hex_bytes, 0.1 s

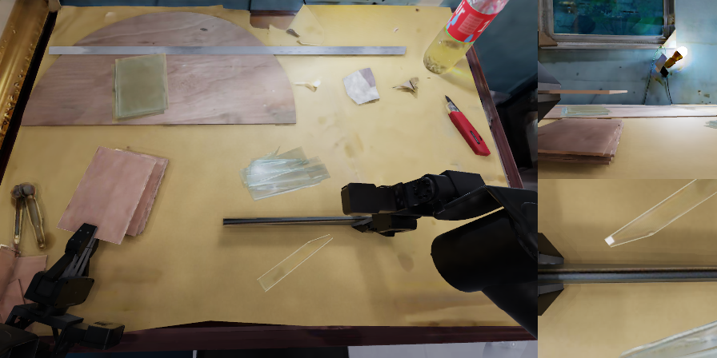R 205 550 105, -26 96 0, -2 0 100, 18. L -327 499 66, 25 0 97, 1 100 0, 3. Camera 572, 2 94 33, 100 -2 0

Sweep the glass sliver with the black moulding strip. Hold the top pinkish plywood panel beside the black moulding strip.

800800800800800800DBA8D87FD7938148EB802FFF
